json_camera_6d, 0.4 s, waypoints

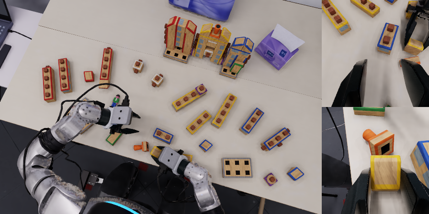R -14 154 828, -74 -28 62, 51 -83 24, 31. L -77 53 772, 78 24 59, -10 96 -26, 40. Camera 857, 0 -29 -96
{"right": {"position": [-0.014, 0.154, 0.828], "rotation": [-0.443, -0.490, -0.751, 0.509, -0.827, 0.239], "gripper": 0.031}, "left": {"position": [-0.077, 0.053, 0.772], "rotation": [0.625, -0.146, -0.767, -0.096, 0.961, -0.261], "gripper": 0.040}}

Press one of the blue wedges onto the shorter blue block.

{"right": {"position": [-0.015, 0.157, 0.830], "rotation": [-0.446, -0.499, -0.743, 0.510, -0.824, 0.248], "gripper": 0.049}, "left": {"position": [-0.076, 0.050, 0.766], "rotation": [0.616, -0.136, -0.776, -0.095, 0.965, -0.244], "gripper": 0.040}}
